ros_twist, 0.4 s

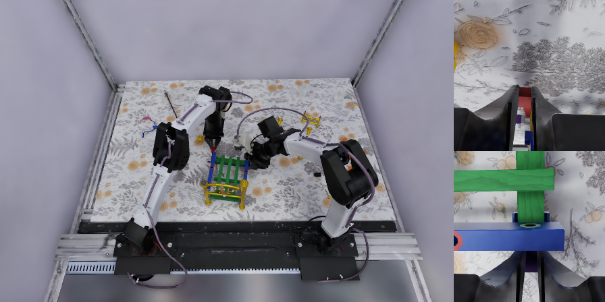R 294 -72 36, 7 59 -80, 99 -16 -3, 11. L 392 82 25, -5 2 -100, -11 -99 -1, 12. Camera -180 10 949, 51 2 -86, 0 -100 -2

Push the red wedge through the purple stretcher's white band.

right_twist: {linear: {x: 0.000, y: 0.000, z: 0.000}, angular: {x: 0.00, y: 0.00, z: 0.00}}
right_gripper: {position: 0.000}
left_twist: {linear: {x: -0.017, y: 0.005, z: 0.000}, angular: {x: 0.00, y: 0.00, z: 0.00}}
left_gripper: {position: 0.000}
